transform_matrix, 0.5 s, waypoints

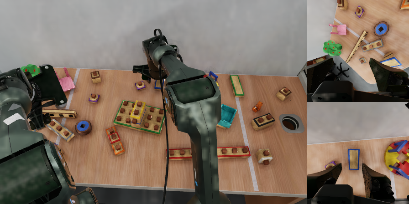R 464 -14 39, 27 -1 -96, -9 -100 -1, 53. L 268 327 144, 40 25 -88, -74 -47 -47, 99. Camera -112 -31 712, 58 3 -81, 6 -100 0
right matrix: 0.958 -0.095 0.272 0.464 -0.095 -0.995 -0.013 -0.014 0.272 -0.013 -0.962 0.039; gripper: 0.053
left matrix: 0.534 -0.743 0.402 0.268 -0.845 -0.472 0.251 0.327 0.003 -0.474 -0.880 0.144; gripper: 0.099

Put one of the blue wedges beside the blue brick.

right matrix: 0.961 -0.097 0.258 0.464 -0.095 -0.995 -0.022 -0.017 0.259 -0.003 -0.966 0.020; gripper: 0.054
left matrix: 0.536 -0.743 0.402 0.268 -0.844 -0.473 0.251 0.327 0.004 -0.474 -0.881 0.144; gripper: 0.100
